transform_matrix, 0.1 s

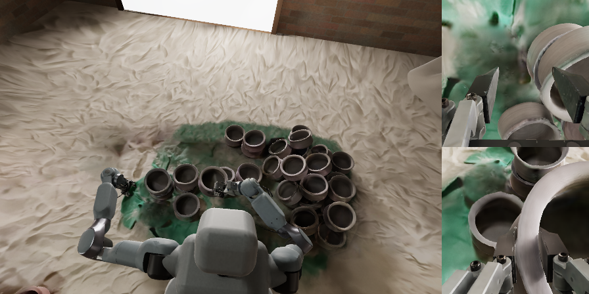R 443 115 339, 13 77 -62, 98 -2 17, 20. L 427 599 268, 15 -6 -99, 97 -20 16, 51. Camera -100 12 1626, 56 4 -83, 9 -100 1
right matrix: -0.119 0.985 0.128 0.443 0.633 -0.024 0.774 0.115 0.765 0.173 -0.621 0.339; gripper: 0.020
left matrix: 0.206 0.967 0.152 0.427 0.978 -0.199 -0.062 0.599 -0.029 0.161 -0.986 0.268; gripper: 0.051

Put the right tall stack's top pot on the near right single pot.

right matrix: -0.173 0.979 0.105 0.428 0.630 0.028 0.776 0.144 0.757 0.200 -0.621 0.332; gripper: 0.000
left matrix: 0.206 0.967 0.152 0.426 0.978 -0.199 -0.062 0.600 -0.030 0.161 -0.986 0.268; gripper: 0.052
